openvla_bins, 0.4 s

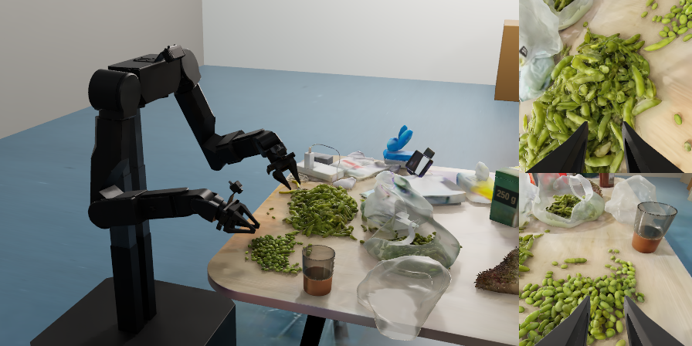R -17 154 1692, 88 43 -18, -33 30 -90, 33. L 114 36 1978, 50 82 -26, -86 47 -18, 34. Camera 818, 0 -94 -34

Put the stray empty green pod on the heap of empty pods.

128 128 128 128 128 128 87 123 138 98 163 168 147 87
